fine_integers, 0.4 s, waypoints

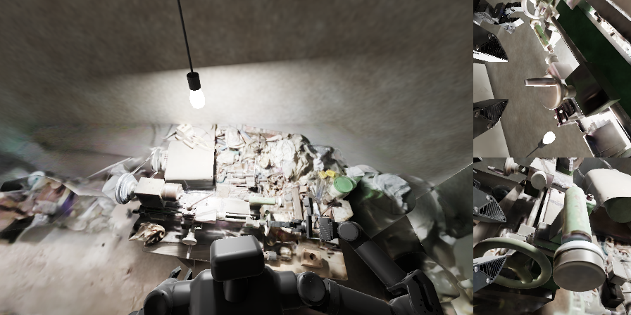R 288 -200 202, 33 76 -56, 19 -63 -75, 46. L 120 227 158, 72 -53 45, 13 74 66, 51. Camera -47 -5 1161, 62 -3 -78, -6 -100 -1
28839,-19951,20187,-22030,-398,-4838,4555,11963,22704,15776,7440,8205,1753,5102

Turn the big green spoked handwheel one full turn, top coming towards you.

29655,-18661,19193,-22103,-295,-4612,4604,11972,22680,15817,7469,8171,1739,5030
